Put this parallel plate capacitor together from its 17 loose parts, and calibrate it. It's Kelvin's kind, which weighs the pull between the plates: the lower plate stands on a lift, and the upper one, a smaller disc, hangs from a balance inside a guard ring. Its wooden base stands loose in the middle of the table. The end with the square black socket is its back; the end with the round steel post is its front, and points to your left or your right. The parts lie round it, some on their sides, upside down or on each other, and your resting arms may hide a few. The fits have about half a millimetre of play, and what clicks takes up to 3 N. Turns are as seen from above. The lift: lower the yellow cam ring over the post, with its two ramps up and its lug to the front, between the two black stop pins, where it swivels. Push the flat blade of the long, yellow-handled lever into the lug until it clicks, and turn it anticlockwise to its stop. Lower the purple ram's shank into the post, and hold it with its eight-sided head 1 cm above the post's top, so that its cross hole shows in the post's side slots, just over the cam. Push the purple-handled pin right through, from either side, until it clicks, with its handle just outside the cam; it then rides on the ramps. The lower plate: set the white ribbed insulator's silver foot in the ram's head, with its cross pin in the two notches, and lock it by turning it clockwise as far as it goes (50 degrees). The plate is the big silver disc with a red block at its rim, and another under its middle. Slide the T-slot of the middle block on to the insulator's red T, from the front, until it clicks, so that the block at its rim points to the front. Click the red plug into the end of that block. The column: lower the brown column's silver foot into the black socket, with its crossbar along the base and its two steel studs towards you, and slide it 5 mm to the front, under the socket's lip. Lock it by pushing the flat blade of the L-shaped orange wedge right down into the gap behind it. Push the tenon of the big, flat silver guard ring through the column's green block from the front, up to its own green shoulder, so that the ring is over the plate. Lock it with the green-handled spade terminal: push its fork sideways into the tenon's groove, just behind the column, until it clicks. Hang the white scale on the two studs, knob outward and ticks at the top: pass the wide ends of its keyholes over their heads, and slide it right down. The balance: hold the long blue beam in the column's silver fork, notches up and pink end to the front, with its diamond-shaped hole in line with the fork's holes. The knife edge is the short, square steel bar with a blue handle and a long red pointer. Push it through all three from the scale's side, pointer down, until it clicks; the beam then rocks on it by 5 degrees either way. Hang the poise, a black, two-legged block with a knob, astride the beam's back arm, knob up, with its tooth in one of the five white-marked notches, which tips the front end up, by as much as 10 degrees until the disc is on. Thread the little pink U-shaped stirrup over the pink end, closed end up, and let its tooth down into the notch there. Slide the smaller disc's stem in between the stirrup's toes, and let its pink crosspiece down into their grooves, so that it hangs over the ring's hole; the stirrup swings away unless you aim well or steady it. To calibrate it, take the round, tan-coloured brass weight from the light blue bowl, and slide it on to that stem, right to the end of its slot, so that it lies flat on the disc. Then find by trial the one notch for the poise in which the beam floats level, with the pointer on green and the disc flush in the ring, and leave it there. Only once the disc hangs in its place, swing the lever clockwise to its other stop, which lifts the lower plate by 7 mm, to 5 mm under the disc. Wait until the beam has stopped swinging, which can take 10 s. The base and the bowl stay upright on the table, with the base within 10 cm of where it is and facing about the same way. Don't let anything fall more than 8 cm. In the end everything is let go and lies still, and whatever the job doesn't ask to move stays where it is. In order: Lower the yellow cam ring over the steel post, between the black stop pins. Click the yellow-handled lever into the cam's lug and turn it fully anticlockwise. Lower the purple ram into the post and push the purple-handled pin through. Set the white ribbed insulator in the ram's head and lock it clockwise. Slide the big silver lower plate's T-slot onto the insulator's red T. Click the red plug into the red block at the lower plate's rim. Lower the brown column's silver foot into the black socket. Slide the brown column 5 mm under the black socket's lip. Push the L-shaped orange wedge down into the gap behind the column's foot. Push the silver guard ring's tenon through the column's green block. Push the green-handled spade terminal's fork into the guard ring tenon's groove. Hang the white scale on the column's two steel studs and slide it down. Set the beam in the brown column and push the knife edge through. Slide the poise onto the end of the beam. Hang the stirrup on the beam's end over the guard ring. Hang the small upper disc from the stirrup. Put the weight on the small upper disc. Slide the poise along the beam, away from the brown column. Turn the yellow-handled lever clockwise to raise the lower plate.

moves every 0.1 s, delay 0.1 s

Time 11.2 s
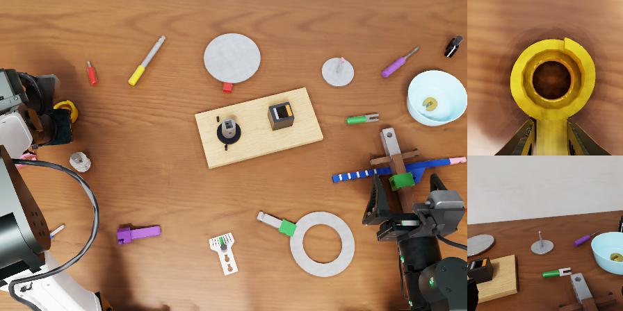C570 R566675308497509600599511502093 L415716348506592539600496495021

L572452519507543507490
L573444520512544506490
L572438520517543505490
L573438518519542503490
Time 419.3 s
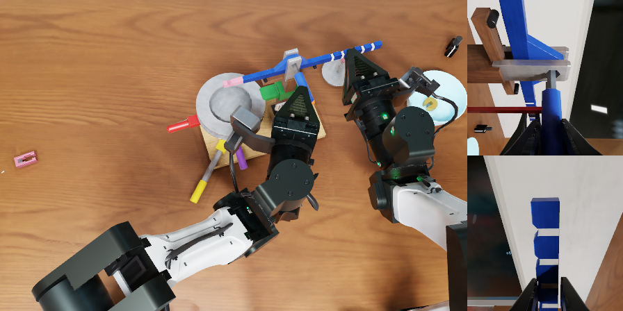C570 R546664359471500596499600500014 L525658339523500597499400500014

L495500515
L496500513
L497500510
L498500508
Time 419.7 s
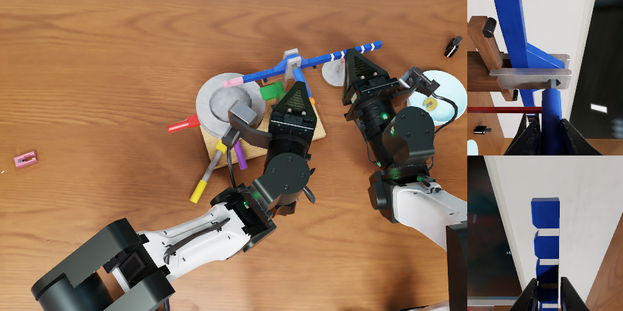C570 R545664359471500596499600500014 L525658341523500597498400500014

L498500508
L498500506
L499500504
L499500502
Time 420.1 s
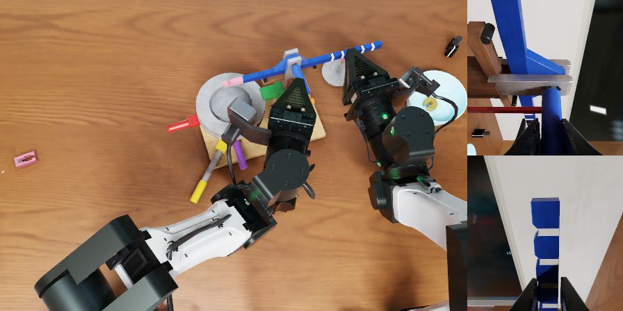C570 R546664359471500596499600500014 L525658342522499597498400500014

hold
hold
hold
R500500500500500500527
R500500500500500500527
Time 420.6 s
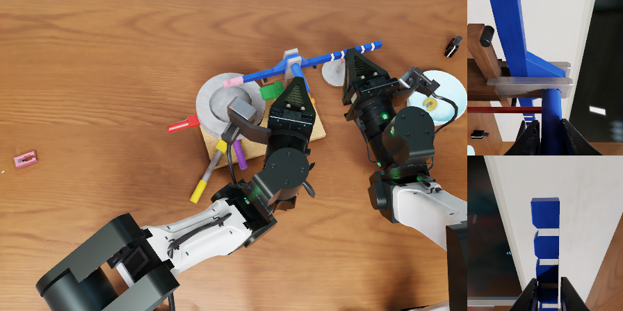C570 R546664359471500596499600500020 L524658343522499598498400500014

R500500500500500500519
hold
hold
hold
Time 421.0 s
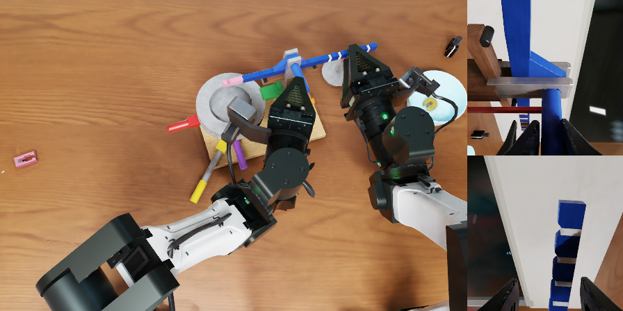C570 R546664359471500596499600500039 L524658343522499598498400500014

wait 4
L500500500500500500523
L500500500500500500523
L500500500500500500517
L503500498
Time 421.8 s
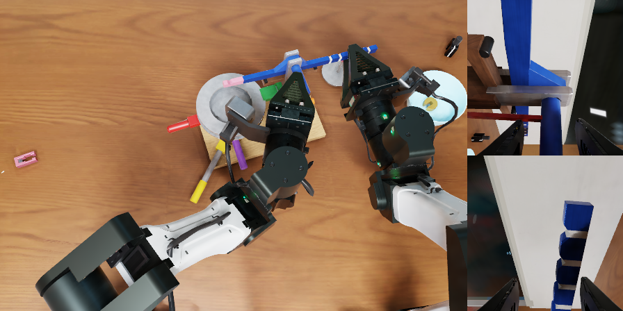C570 R546664359471500596499600500039 L523658343521499598498400500035

L504500498
L504500498
L503500498
L503499498
L502500498
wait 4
R502500498 L499500498
R505501497 L498500496
R505500491 L497501490
R506500486500501499500 L497501484
R511498481501503497500 L494498478500500503500
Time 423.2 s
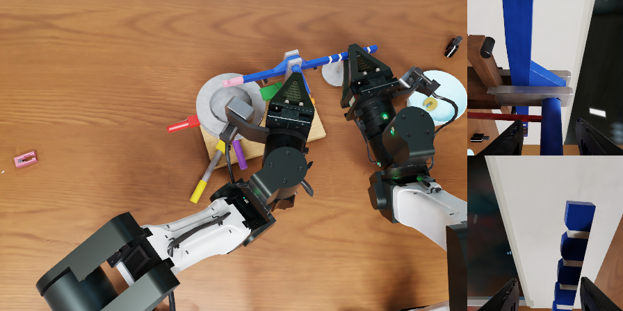C570 R546663358471499596499600501039 L524659342521500598499400500035

R516496478502505494500 L491490476501500503500
R528490486503511485500 L479480481502499509500
R538485495503517477500 L469479487502498515500
R550477509502521465500 L458480492501498524500
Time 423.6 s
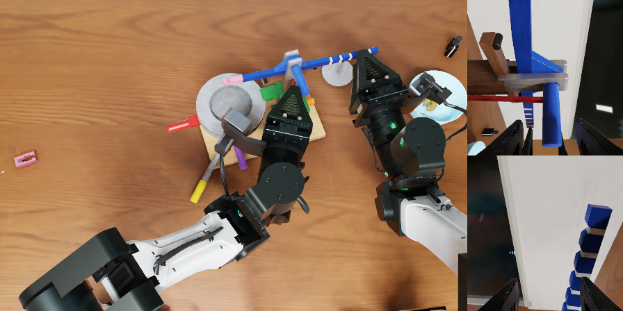C570 R553660355480502598513599501039 L519656336522502598511401500035

R556466521500523456500 L451482496500499531500
R557460534496519448500 L442487498498500537500
R554463538490514444500 L442490496497504541500
R553483543482507446500 L442500491493509545500
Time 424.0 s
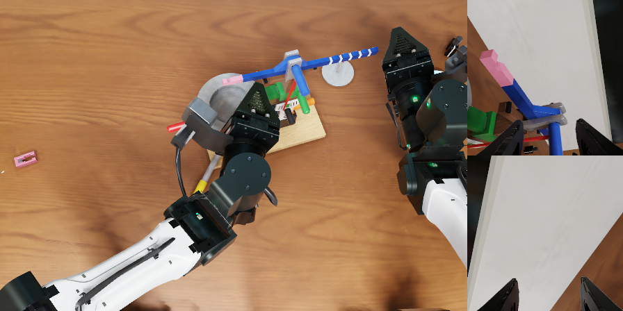C570 R569650366501519598556581484039 L498653336515516598550413507035

R551505548474501448500 L442508487491512548500
R552528547468496455500 L442518480486517548500
R553537544467493460500 L441525476483520548500
R555545537468491468500 L443527471479523543500
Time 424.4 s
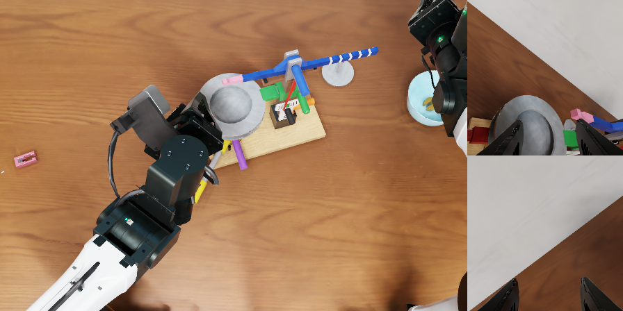C570 R586660381512553584584540463039 L473662330508545589587453516035

R555551532469490474500 L445524468478524538500
R556560523471491480500 L446516467478522530500
R556565517472493485500 L446507468480519524500
R550565507475495489500 L450503471483514517500
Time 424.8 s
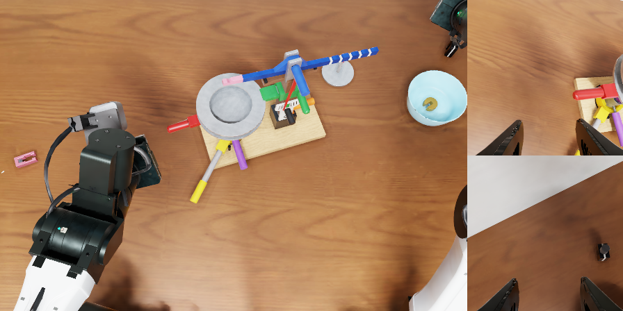C570 R601678388516575565591514461039 L452672319500572570598487514035

R545561501478497492500 L455502474485510513500
R533547496484498495500 L468498481490505507500
R525534496489499497500 L477496488494502504500
R515519496494500498500 L489495495
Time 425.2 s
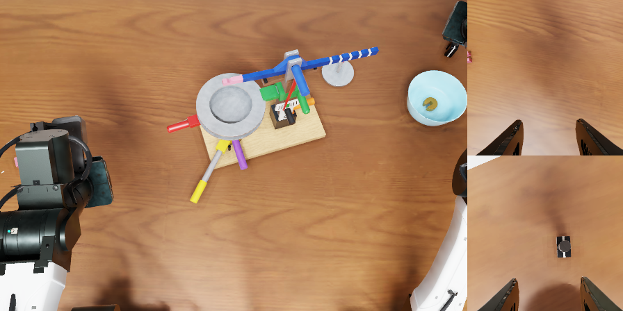C570 R612695388518585549592503462039 L437674311493582557599500513035

R510510497497500499500 L496495498
R507507497 L501494499
R506507497 L501494499
R506507497 L501494499
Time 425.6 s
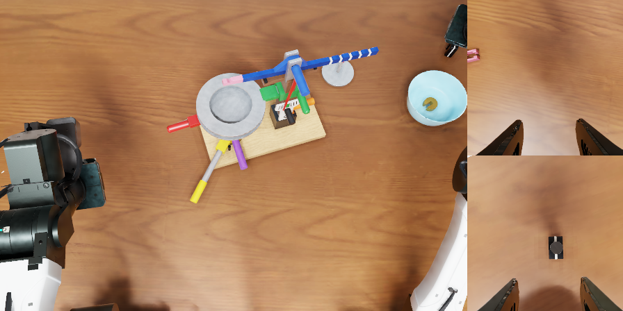C570 R613695388518585549593502462039 L436674311493583556599501511035

R506508496 L501494500
R505508497 L501496500
R503506497 L500497500
R501504499
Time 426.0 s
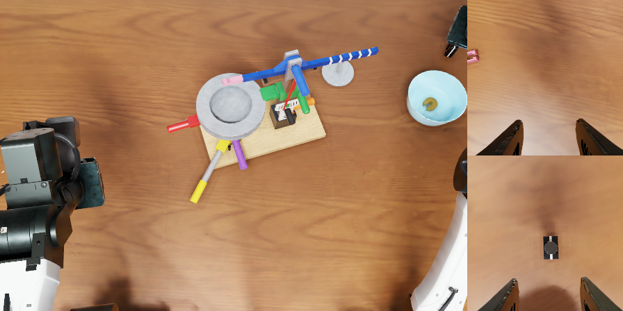C570 R614697387518586547592501462039 L437673311494582556599500511035

hold
hold
hold
hold
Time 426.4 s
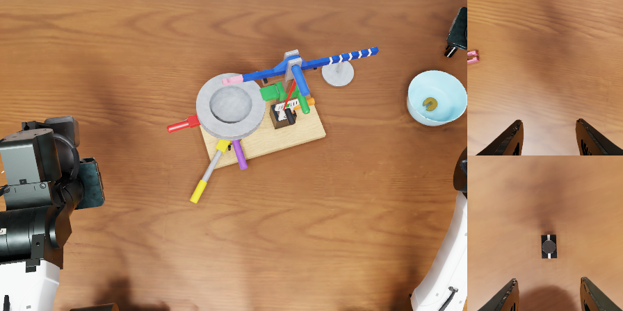C570 R614697387519586547592501461039 L437673311494582557599500511035

hold
R501506503
R502511506
R503518508499499500500
R504521510
R505519511500498500500
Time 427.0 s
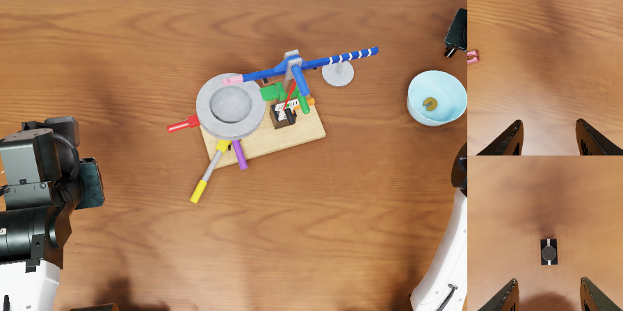C570 R615703389518587545592500462039 L437673311494582557599500511035

R505517511
R505512510
R504510509
R503506508
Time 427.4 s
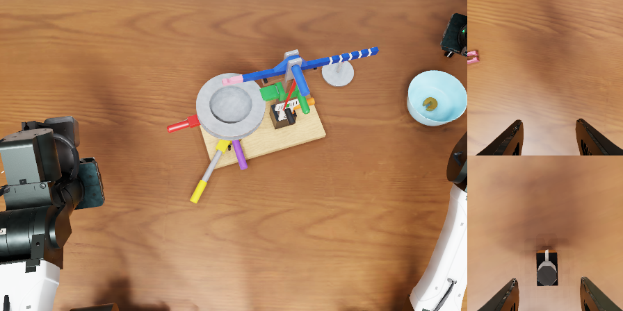C570 R617709392518588545593500463039 L437673311494582557599500511035

R502504507
R501501506
R501499504
R500498503
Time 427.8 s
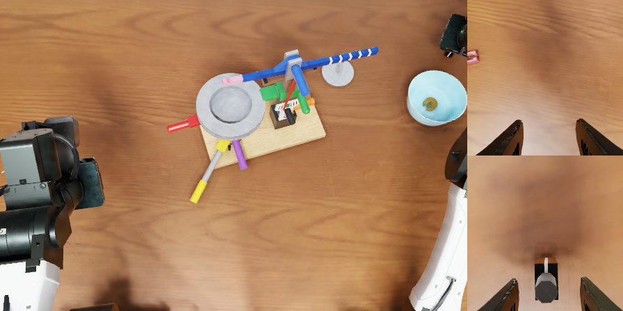C570 R617710393518587545593500463039 L437673311494582557599500511035

R500498503
R500498503
R500498503
R500498503
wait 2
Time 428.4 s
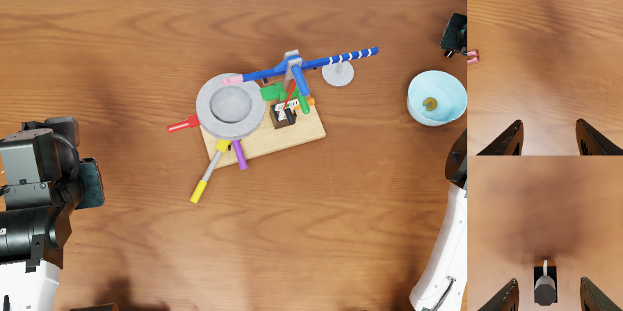C570 R618709393519587546593500463039 L437673311494582557599500511035

hold
hold
R499501500500499500461
R499501500500499500461
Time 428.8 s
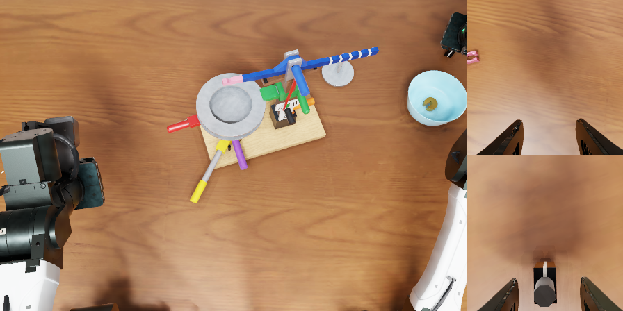C570 R618709394519587546593500463015 L437673311494582557599500511035

R499501499500499500486
R499501499500500500489
R499502498499500500489
R499503497499500500489
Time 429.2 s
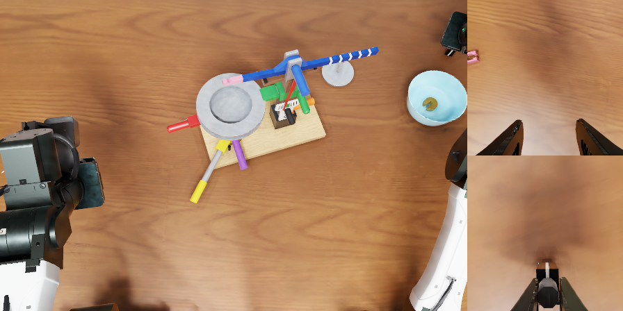C570 R618709394519586547593500463012 L437673311494582557599500511035

R499502497
R499502497
R499502497
R499502497
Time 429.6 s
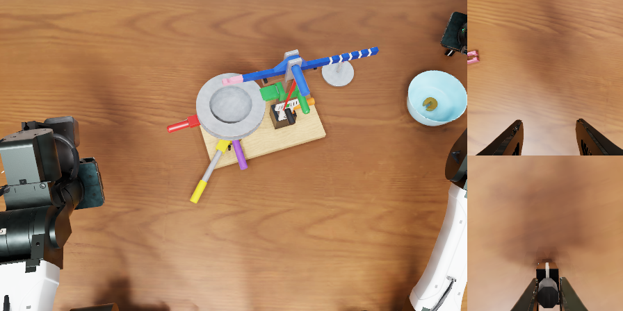C570 R618709394519586547593500464012 L437673311494582557599500511035

R499501497
R499501497
R499501497
R499501498
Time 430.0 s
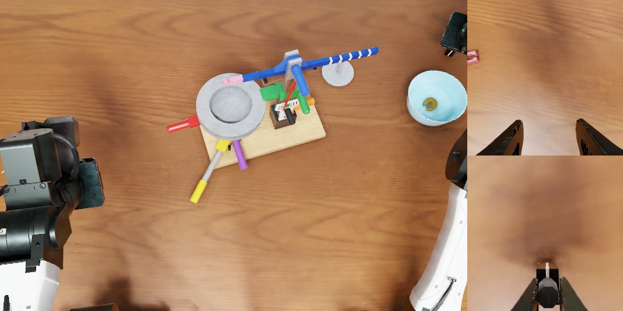C570 R618709394519586547593500464012 L437673311494582557599500511035

R500501498
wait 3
R500498500
R500494501501500500490
R500488502
R501483503
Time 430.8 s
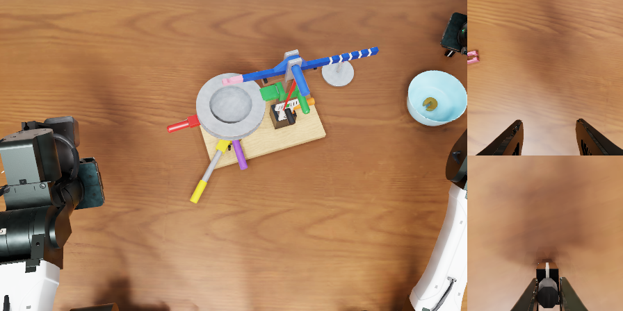C570 R617709393518586547593500464012 L437673311494582557599500511035

R497472504503499499490
R494463508505498498490
R487442510508496497490
R481421512512494496490
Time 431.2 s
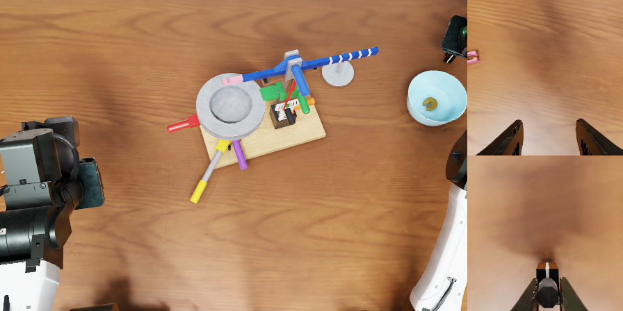C570 R615708388516591539593499464012 L437673311494582557599500511035

R472398514517491494490
R461378513521488493490
R453372508522486493490
R448379499519486494490
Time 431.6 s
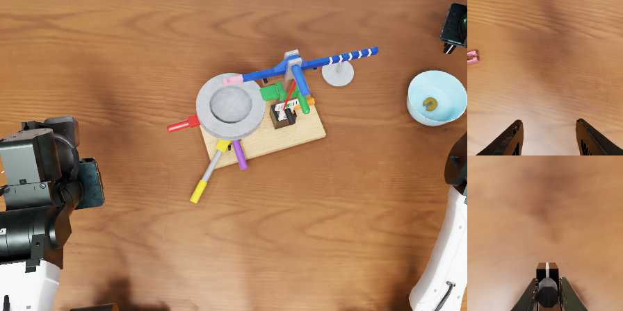C570 R604683388515586548597497474012 L437673311494582557599500511035

R445396489515485496490
R443410485513484497490
R440418481513483497490
R436422475512482498490
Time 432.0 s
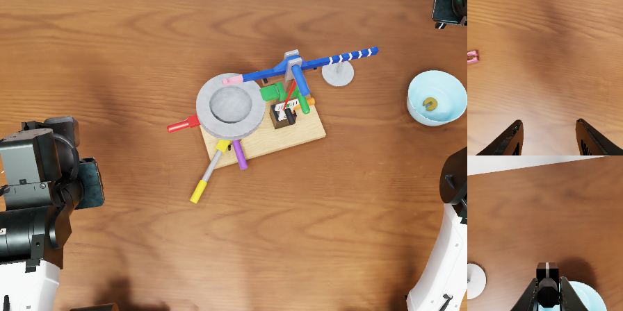C570 R587662381509584554599496490012 L437673311494582557599500511035

R434434469508481499490
R433447468506481500490
R438463471504482501490
R442473472502483502490
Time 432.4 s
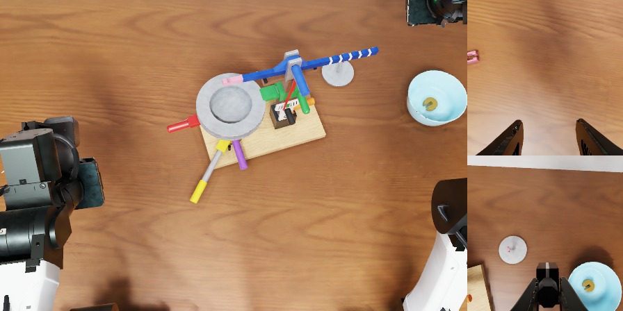C570 R568652371500584554600495507012 L437673311494582557599500511035

R448480475501485502490
R452482477501486503490
R460484481502488503490
R466485484503490503490
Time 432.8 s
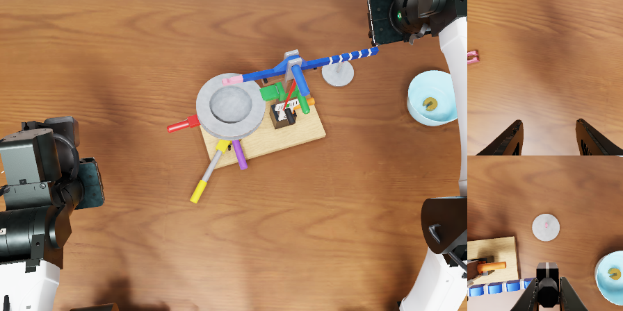C570 R553653363492588546598497522012 L437673311494582557599500511035

R475485489504493503490
R481486493505494503490
R487485497506496503490
R490484500507497503490
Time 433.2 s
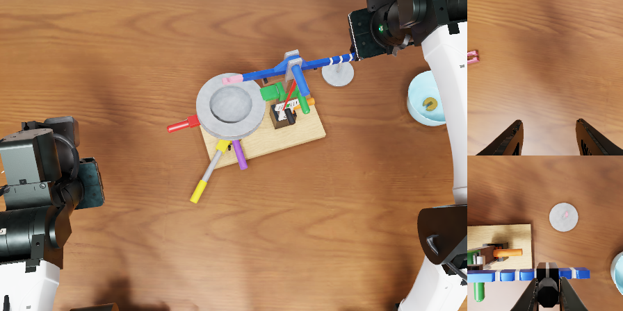C570 R549657359490590542596499526012 L437673311494582557599500511035

R491482501508498503490
R491481501508498503490
R491480501507498503490
R491480502507498502490
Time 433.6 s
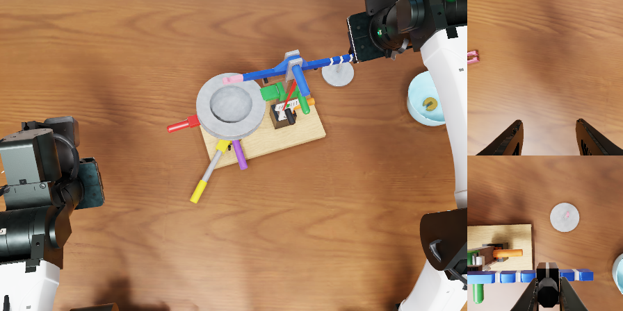C570 R549657359490590543596499526012 L437673311494582557599500511035

R491480502507498502490
R492480502507498502490
R493481502506498502490
R496483502505499502490
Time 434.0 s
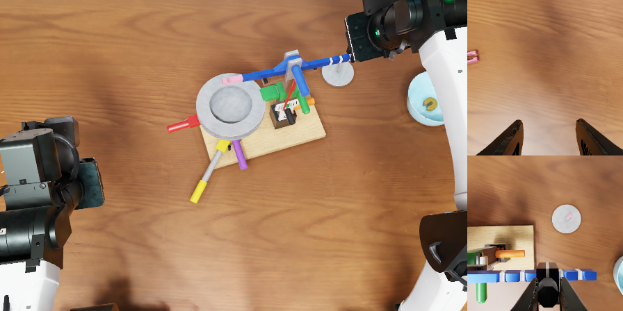C570 R547655359488589545596499528012 L437673311494582557599500511035

R498487503504499502490
R499490503503500501490
R500493502
R500496502
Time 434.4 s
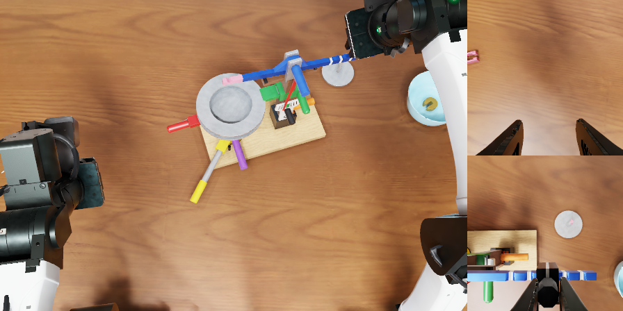C570 R547652360487587547596499528012 L437673311494582557599500511035

hold
hold
hold
hold
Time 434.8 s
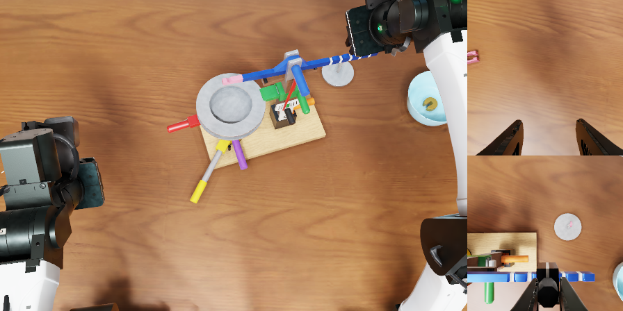C570 R546652360487587548596499528012 L437673311494582557599500511035

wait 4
R501502500
hold
R500503497500502500490
R500503494501503500490
R501504493500503500490
R502506492498503500490
R503507495498503500490
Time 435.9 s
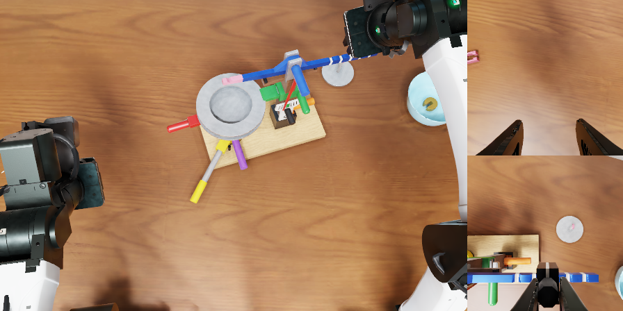C570 R545651359486586550596500528012 L437673311494582557599500511035

R503509496498503499490
R503508497498502499490
R503506496
R504505497
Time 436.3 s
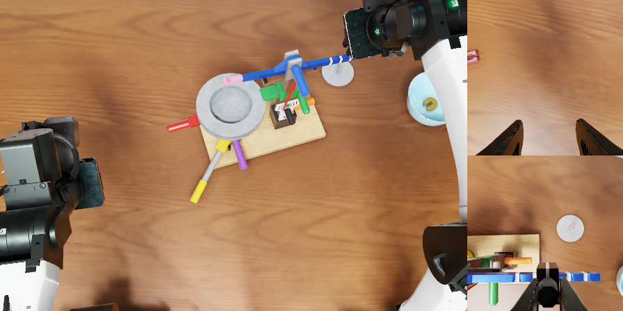C570 R545652359486586549596500527012 L437673311494582557599500511035

R504505497
R503504497
R503502498
R502501499
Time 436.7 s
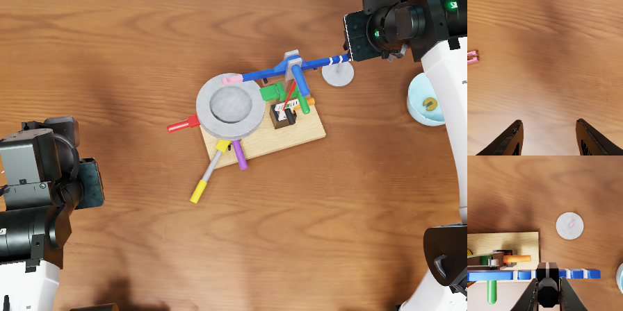C570 R546653358487586549596499526012 L437673311494582557599500511035

hold
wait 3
R502501501
R504501501500501500490
R503502501
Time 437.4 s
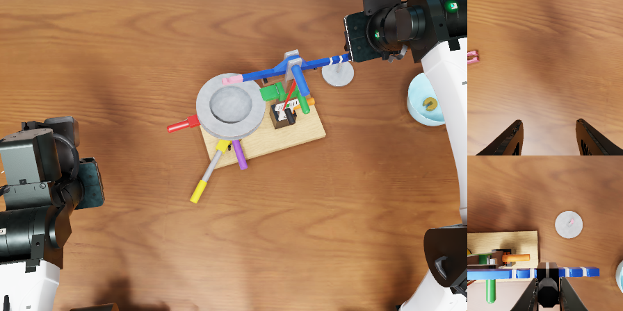C570 R546653358488587548597499526012 L437673311494582557599500511035

hold
R501501500
hold
R501500500
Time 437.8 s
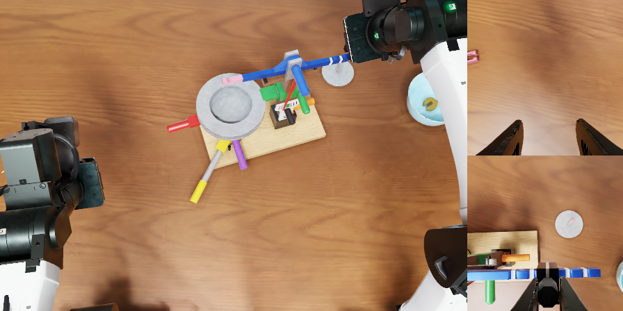C570 R546654358488587548597499526012 L437672311494582557599500511035

R501501500
hold
hold
R501501500
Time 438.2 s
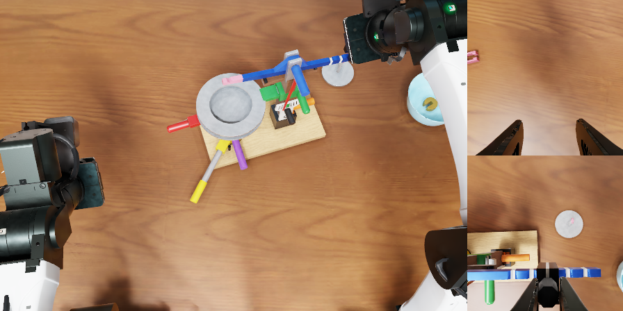C570 R546654358488587548597499526012 L437672311494582557599500511035

hold
R501501500
R501501501
R501502501
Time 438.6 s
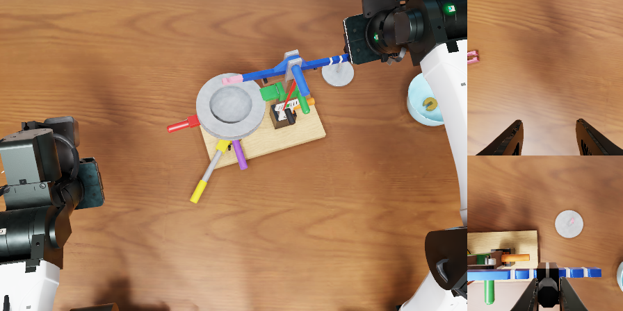C570 R546654358488587549597499526012 L437672311494582557599500511035

R501503501
R501504500
R501504500
R501502500
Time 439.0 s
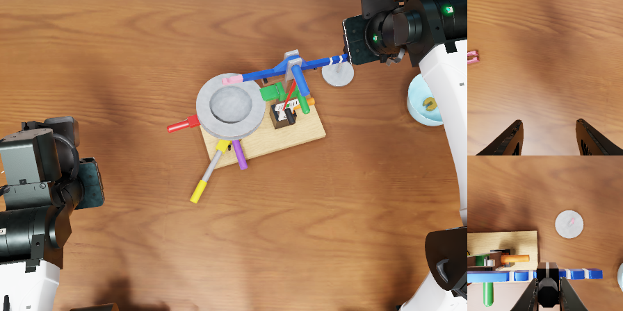C570 R546656358488587549597499526012 L437672311494582557599500511035

hold
hold
hold
R500502500
R500504500
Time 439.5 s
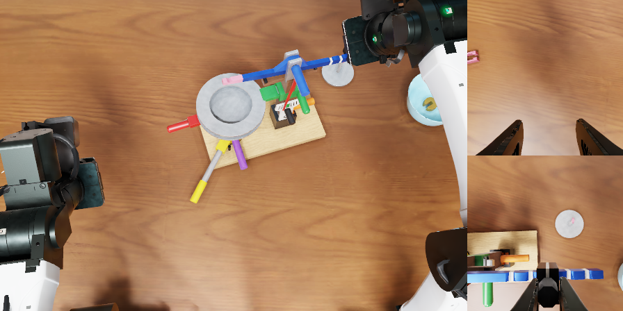C570 R546656358488586549597499526012 L437672311494582557599500511035

R500507499
R500509499
R500507499
R500507500
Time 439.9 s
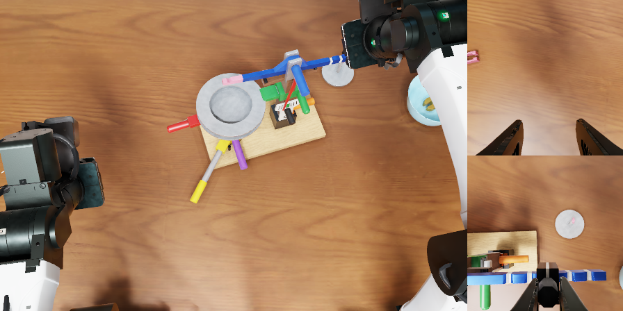C570 R546658358488586549597499526012 L437672311494582557599500511035

R500507500
R500506500
R500505499
R500504500
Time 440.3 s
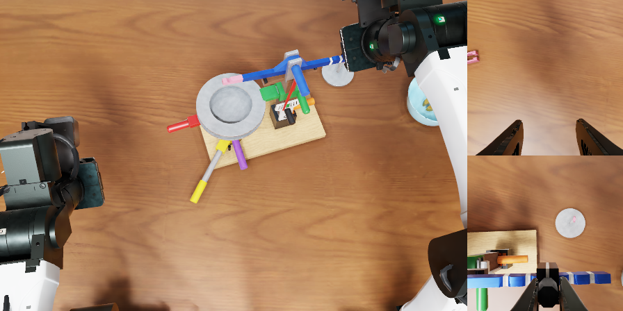C570 R546660358488587549597499526012 L437672311494582557599500511035

R500504500
R500504500
R500503500
R500502500
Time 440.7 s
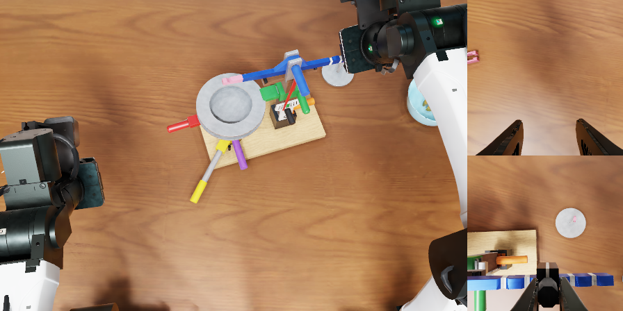C570 R546661358488586549597499526012 L437672311494582557599500511035

hold
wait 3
R500501499499500500527
R500501499500500500527
R500501500500500500519
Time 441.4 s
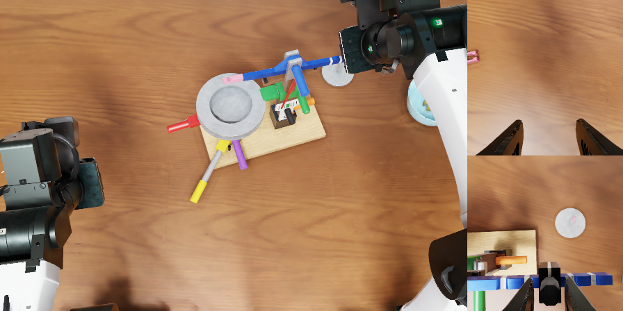C570 R546661358488586549597499526037 L437672311494582557599500511035

hold
R500502500
R500502500
R500502500
R500502500
R500502500
R500502500
R500502500
R500502500
R500502500
R500502500
R500502500
R500502500
R500502500
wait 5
R500499499 L496500502499493496500
R500496498 L492501504498487493500
